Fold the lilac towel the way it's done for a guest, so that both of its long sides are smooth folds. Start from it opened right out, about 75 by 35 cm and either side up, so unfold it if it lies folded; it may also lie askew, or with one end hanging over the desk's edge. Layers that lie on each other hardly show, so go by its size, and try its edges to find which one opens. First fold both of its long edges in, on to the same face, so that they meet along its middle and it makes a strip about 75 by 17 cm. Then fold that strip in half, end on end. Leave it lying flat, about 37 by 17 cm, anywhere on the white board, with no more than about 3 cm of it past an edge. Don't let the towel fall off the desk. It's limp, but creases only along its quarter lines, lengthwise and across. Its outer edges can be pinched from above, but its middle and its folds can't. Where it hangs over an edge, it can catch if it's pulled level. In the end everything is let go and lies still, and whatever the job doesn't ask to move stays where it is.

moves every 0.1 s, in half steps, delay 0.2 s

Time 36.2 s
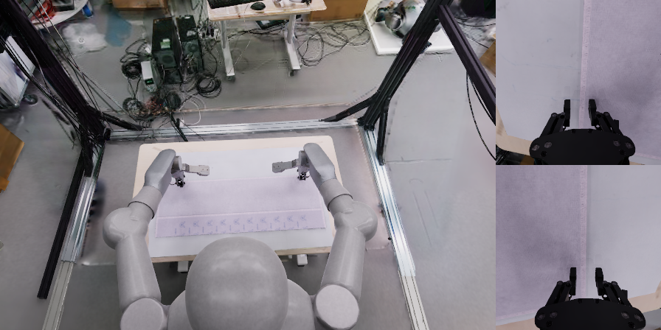C561 R562818413499597522495478597026e579726325 L426819405499598522508522403025e416724318

R496502501 L505504498
R496502501 L503502499
hold
hold
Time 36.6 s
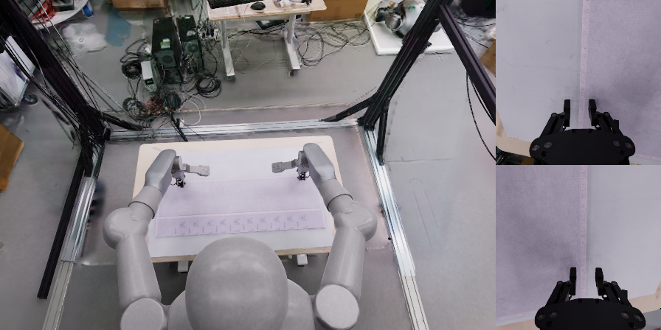C561 R561819413499597523494477597026e579726325 L426819405499598521507521403025e416725318

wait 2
R500506500 L501508498
R502512501 L501514498
R500516500 L501516498
R500516500 L501514498
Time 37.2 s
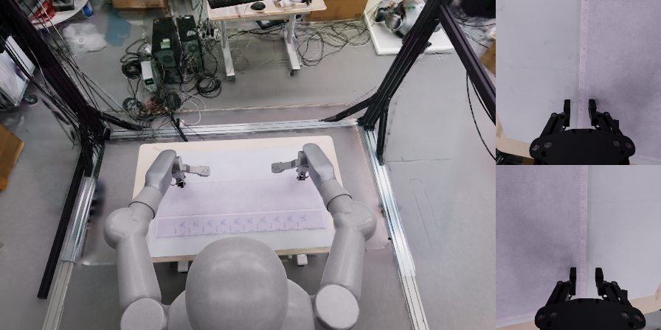C561 R561819413499597523494477597026e578727325 L426820404499598521507521402025e416725318

R500516500 L501514498
R501512498 L500512500
R501506498 L500506500
L500504500
